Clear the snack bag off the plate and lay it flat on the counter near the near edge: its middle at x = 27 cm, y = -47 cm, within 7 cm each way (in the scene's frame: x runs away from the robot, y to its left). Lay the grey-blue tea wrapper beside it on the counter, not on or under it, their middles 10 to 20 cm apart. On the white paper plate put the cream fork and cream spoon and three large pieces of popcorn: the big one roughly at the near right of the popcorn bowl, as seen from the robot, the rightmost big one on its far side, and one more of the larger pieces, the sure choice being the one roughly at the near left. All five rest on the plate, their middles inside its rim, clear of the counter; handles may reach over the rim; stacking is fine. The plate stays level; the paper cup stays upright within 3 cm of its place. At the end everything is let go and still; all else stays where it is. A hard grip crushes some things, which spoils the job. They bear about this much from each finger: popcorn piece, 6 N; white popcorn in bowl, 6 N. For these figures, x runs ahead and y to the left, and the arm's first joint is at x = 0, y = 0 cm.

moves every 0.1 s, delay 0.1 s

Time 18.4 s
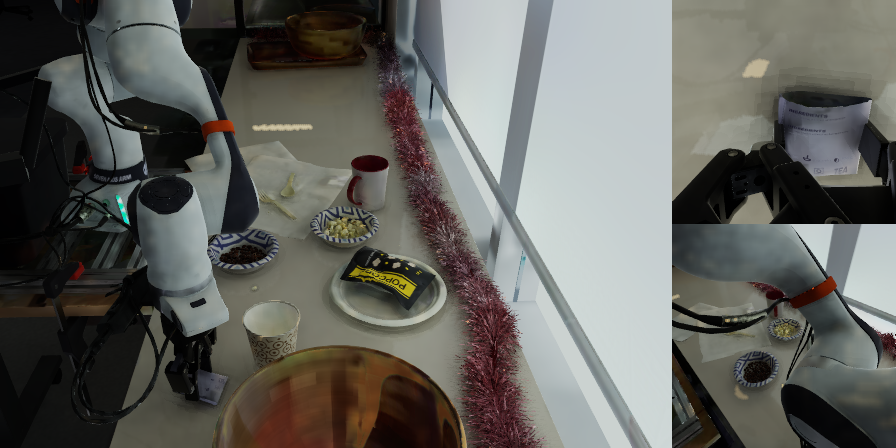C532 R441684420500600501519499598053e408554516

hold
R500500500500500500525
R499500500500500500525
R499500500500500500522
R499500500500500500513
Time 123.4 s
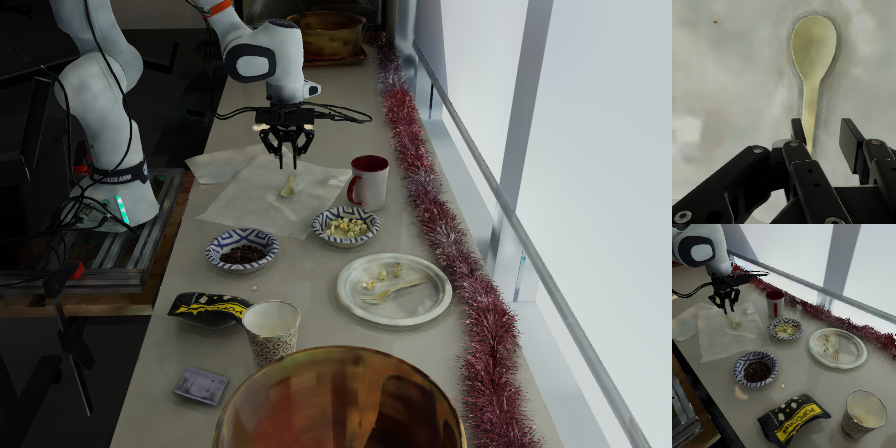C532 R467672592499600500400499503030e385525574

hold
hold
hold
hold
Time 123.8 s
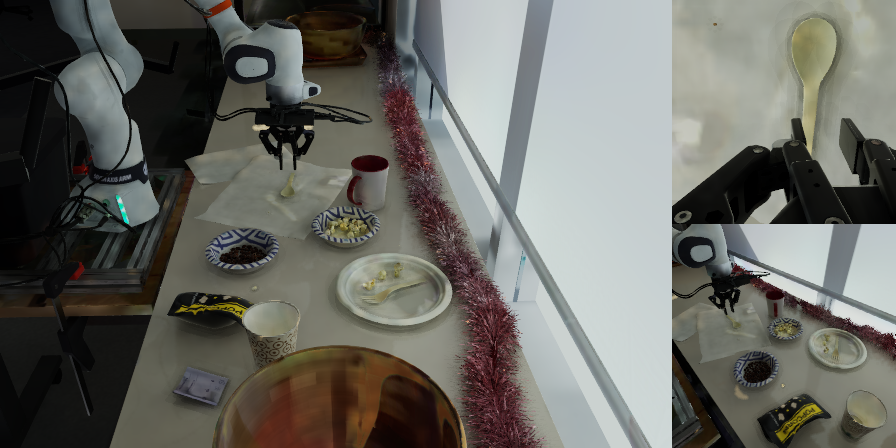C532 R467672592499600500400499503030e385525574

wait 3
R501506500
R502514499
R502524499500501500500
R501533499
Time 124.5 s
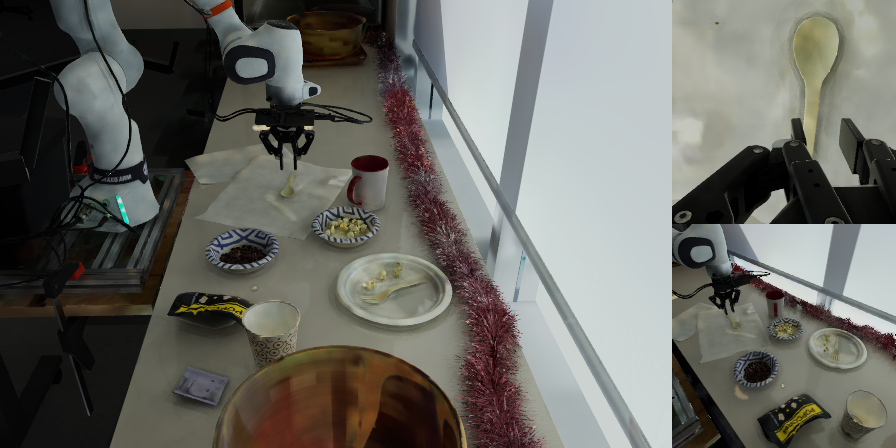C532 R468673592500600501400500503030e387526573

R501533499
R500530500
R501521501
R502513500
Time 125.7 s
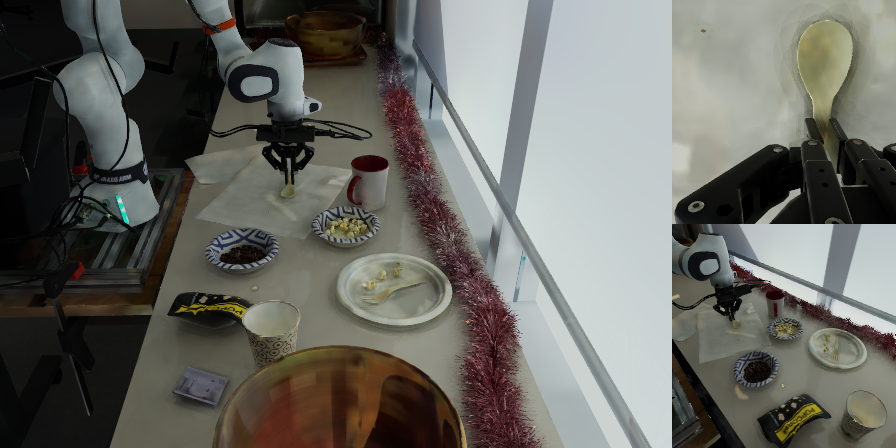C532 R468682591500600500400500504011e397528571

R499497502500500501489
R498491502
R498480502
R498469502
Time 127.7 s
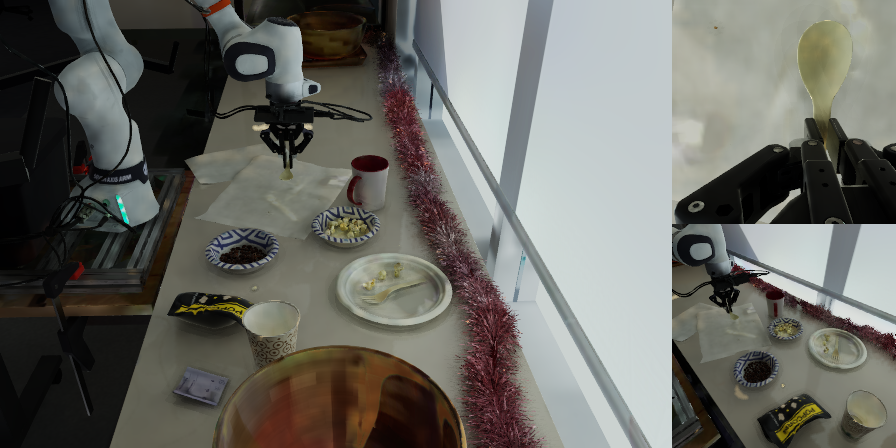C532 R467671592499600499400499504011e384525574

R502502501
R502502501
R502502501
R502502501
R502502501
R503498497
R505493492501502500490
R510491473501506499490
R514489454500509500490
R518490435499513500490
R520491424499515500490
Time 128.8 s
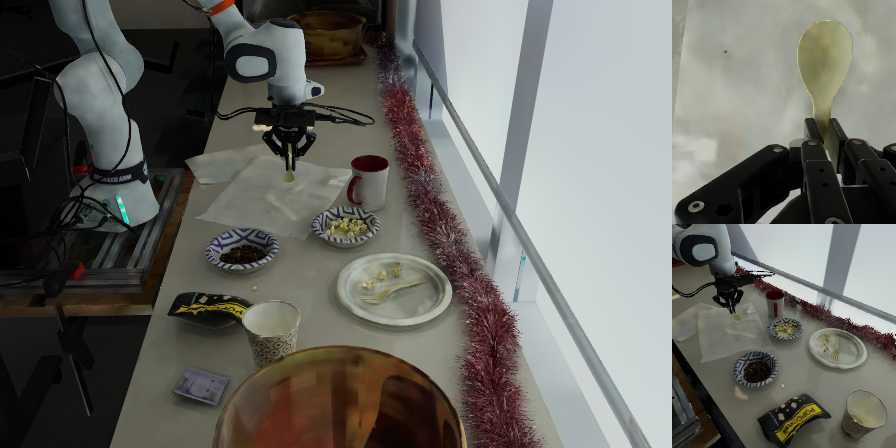C532 R471670583500600501401500513011e385525572

R521493419499515500490
R521496418498515501490
R522499419498515501490
R524501421498515502490
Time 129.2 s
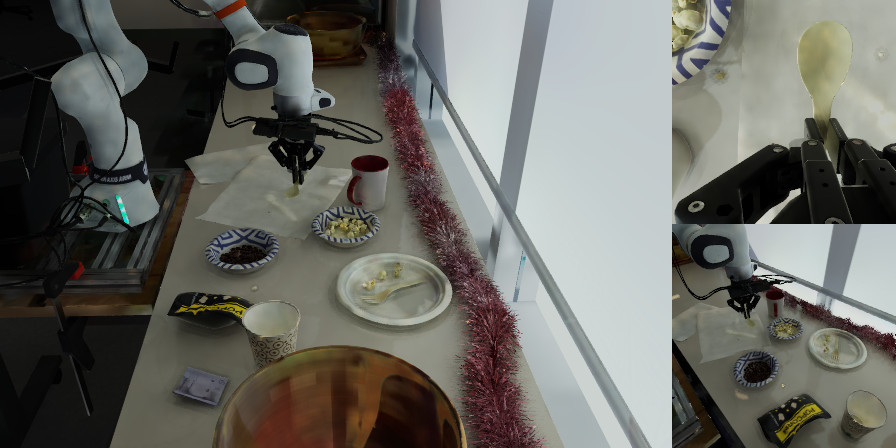C532 R477668559501600501405501530011e387525567

R527502422499515502490
R530503423499515502490
R534503423498516502490
R537504424498516502490
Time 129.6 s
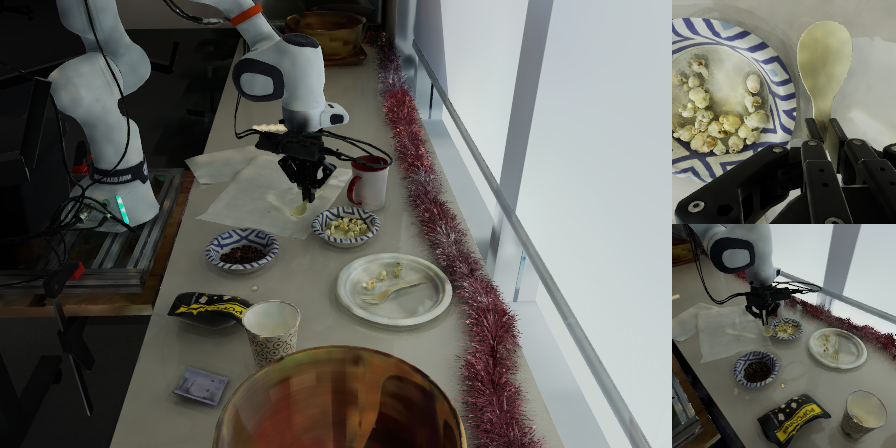C532 R484667537502600502411501546011e394527561

R541504426498516503490
R544504427498517503490
R548505429498517503490
R551505429498517503490
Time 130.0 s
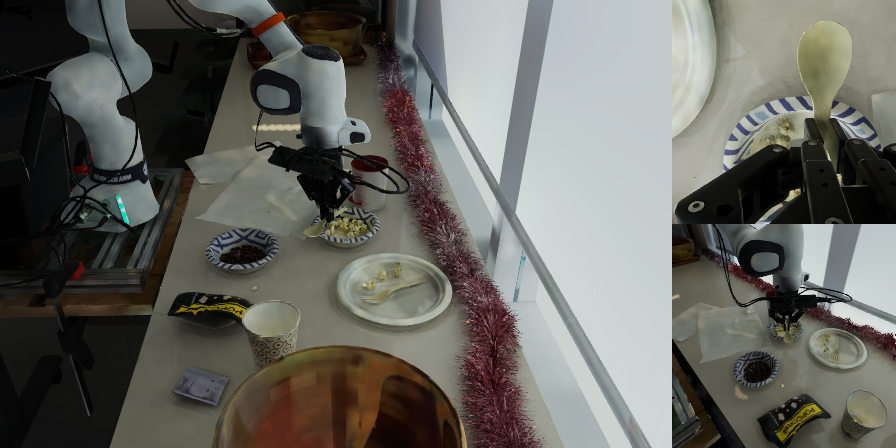C532 R496667516502600502420501560011e405533553

R554505430498517503490
R556505431499518503490
R557506432499518503490
R558508432499518502490
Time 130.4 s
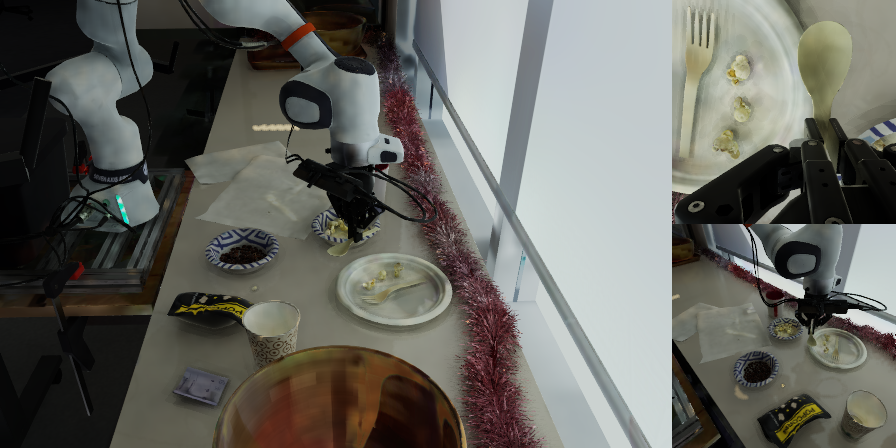C532 R508667500501600501429500571011e415540546

R556513434499518502490
R555518437499518502490
R545527449500515502490
R536534461500511501490
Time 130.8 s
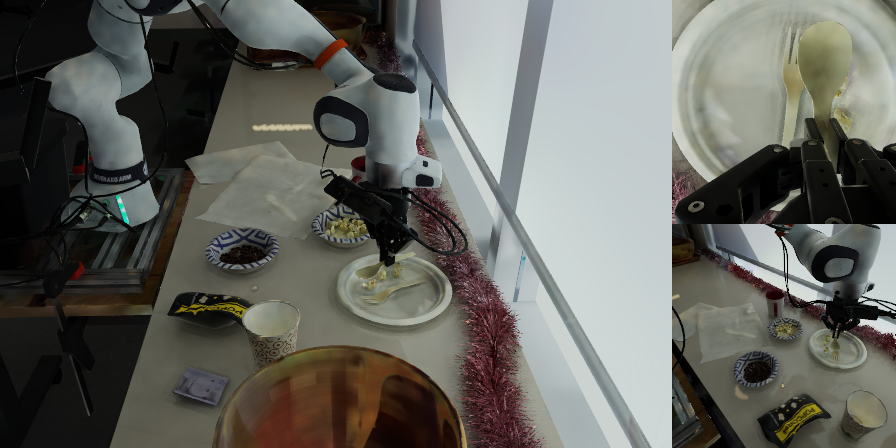C532 R524670481500600500443500582011e427554537

R524534475500507501490
R514530484500505501490
R508517490500504501490
R505506492500503500490
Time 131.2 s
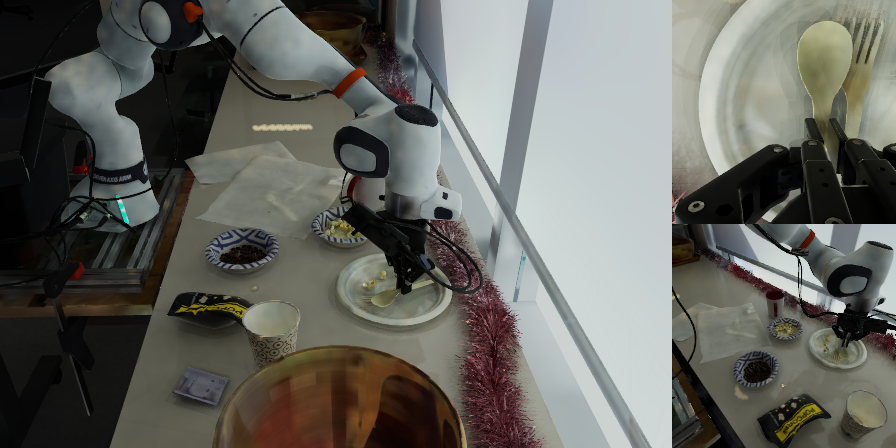C532 R529681476499600501446499584011e433565533

R503498493499503500490
R502495494499503500490
R501495494
R500497495
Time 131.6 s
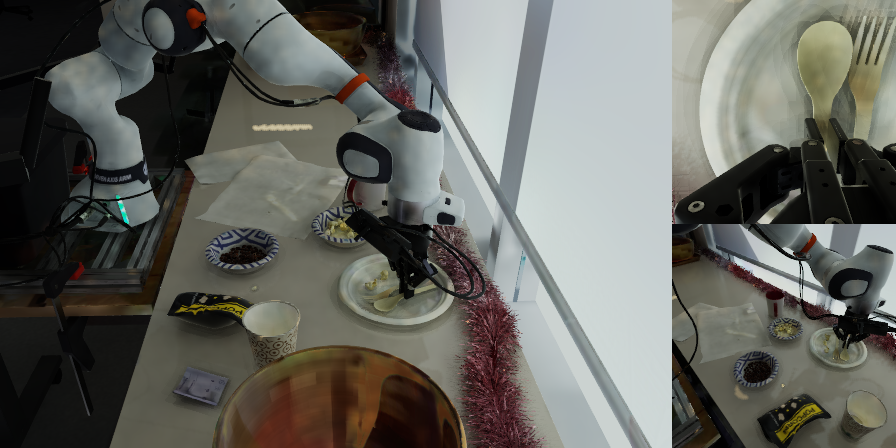C532 R530681476500600500447500585011e434567532

R499498496
R498499497
R498500498
R499501498
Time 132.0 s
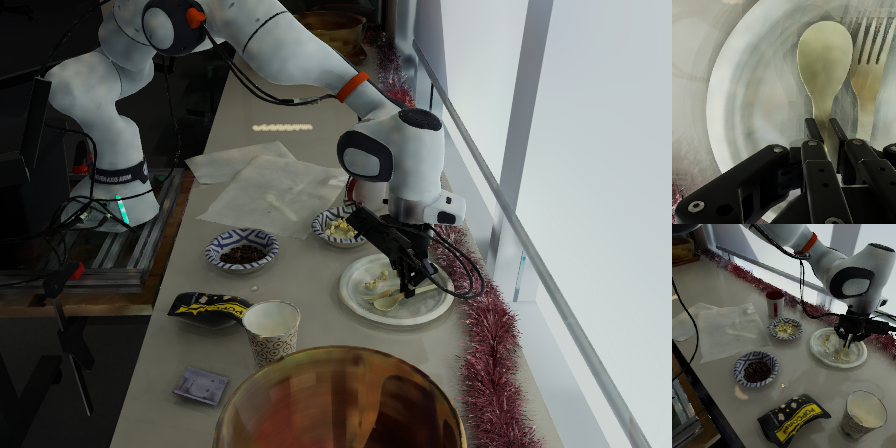C532 R530680475500600500449500586011e434567532

hold
hold
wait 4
R499499499500500500514
R499499500500500500513
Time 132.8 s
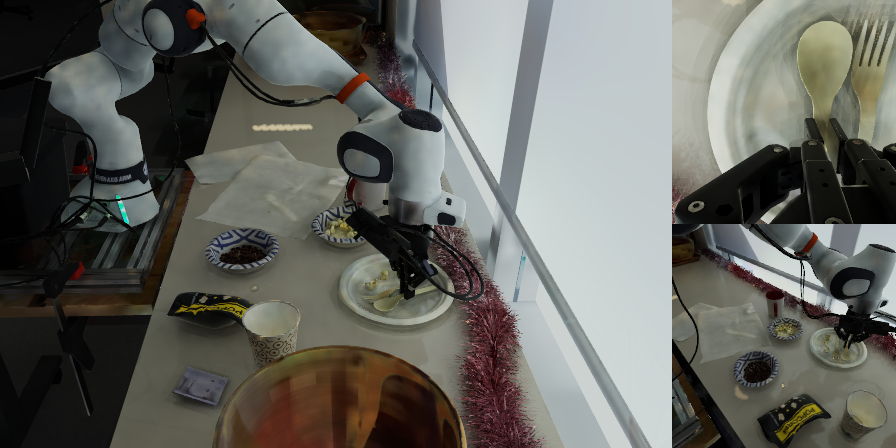C532 R530681474500600500449500586011e434567532

R499500500500500500513
R500500500500500500505
hold
hold
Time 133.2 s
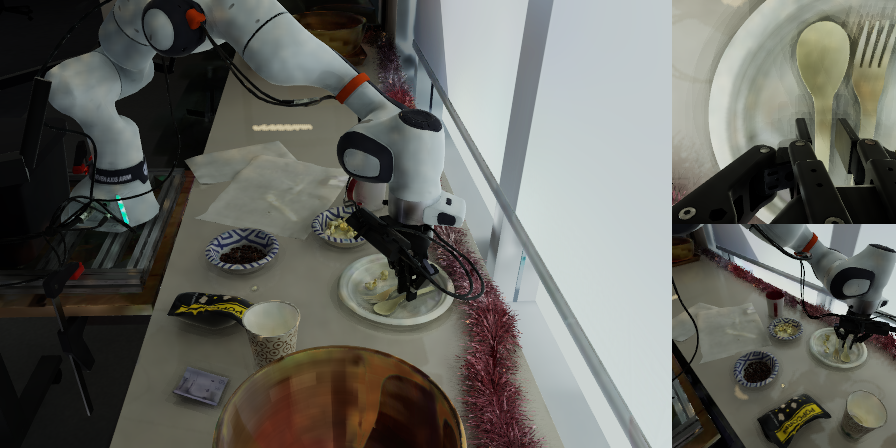C532 R530681474500600500449500586024e434567532

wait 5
R500489501
R500478501
R496454503
R491433506
R480419511
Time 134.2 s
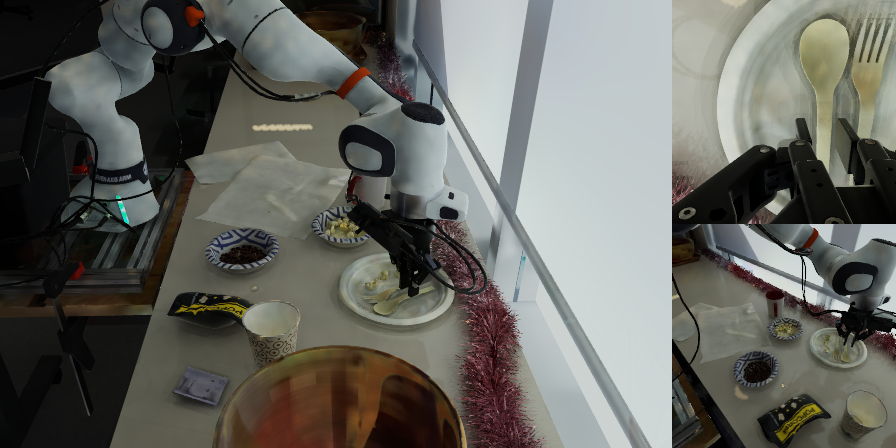C532 R530673474500600500449500586024e432563533

R470413517
R466428519
R465446521
R472471517
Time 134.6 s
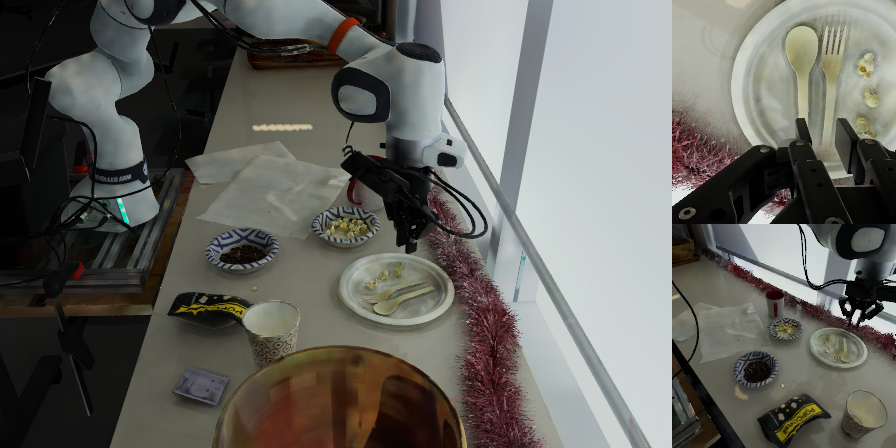C532 R526649476500600500449501586024e426553536

R479489513
R485500510
R489503508
R492502507
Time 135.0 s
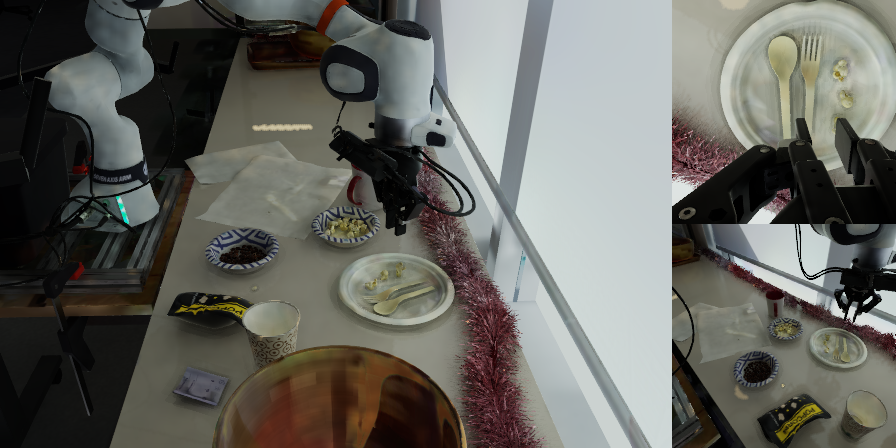C532 R522647478499600500449499586024e422548539

R494499505
R497497503
R499496502
R500498501
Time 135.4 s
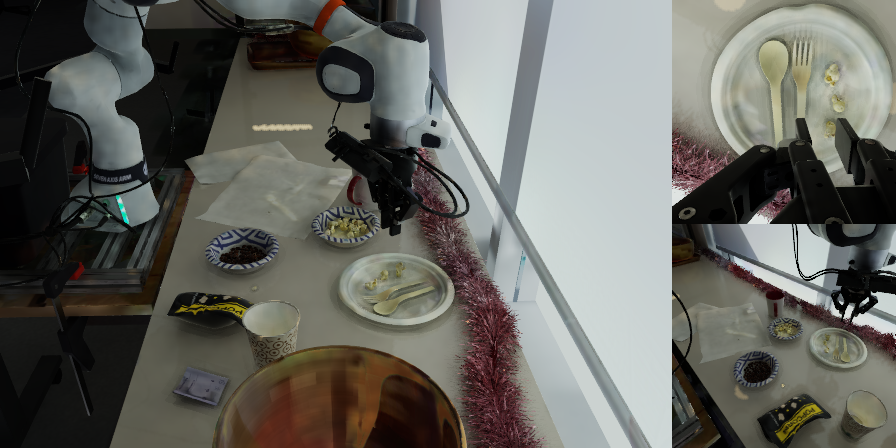C532 R520647479499600500449499586024e421547539

hold
R502502499
R502502499
R502502499
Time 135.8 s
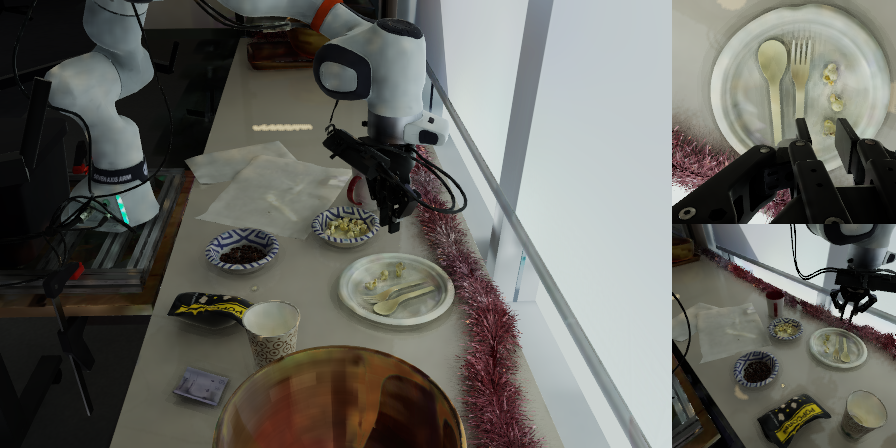C532 R520646479500600500449500586024e420546540

R502501499
R502501499
R502501499
R502501499
R502501499
R502501499
R502501499
R502501499
R502501498
R502501498
R502500498
R502500498
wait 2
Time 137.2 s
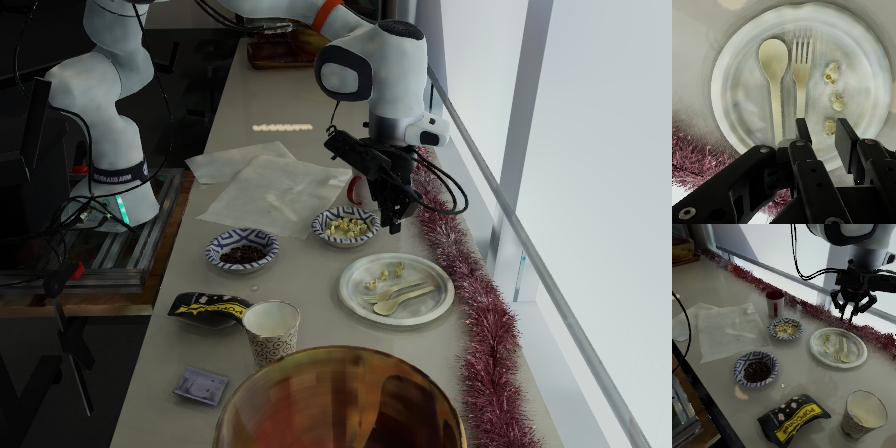C532 R521647479500600500449500586024e420546540

hold
hold
hold
hold
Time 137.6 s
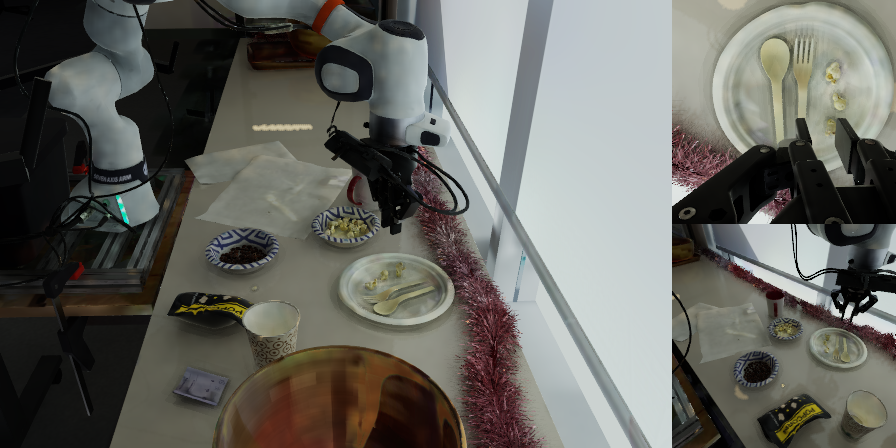C532 R521647479500600500449500586024e421547539

done
